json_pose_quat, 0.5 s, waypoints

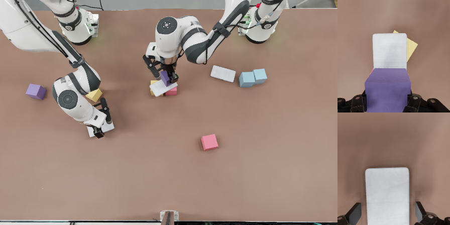R 569 -345 16, 1 0 -100, 93 37 1, 86. L 345 7 126, 0 0 -100, -86 -51 0, 54. Camera 856 27 1053, -33 -2 -94, 0 100 -2
{"right": {"position": [0.569, -0.345, 0.016], "rotation": [0.002, 0.561, 0.828, 0.002], "gripper": 0.086}, "left": {"position": [0.345, 0.007, 0.126], "rotation": [0.000, -0.868, 0.497, 0.000], "gripper": 0.054}}

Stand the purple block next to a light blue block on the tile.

{"right": {"position": [0.568, -0.346, 0.016], "rotation": [-0.001, 0.562, 0.827, -0.001]}, "left": {"gripper": 0.013}}
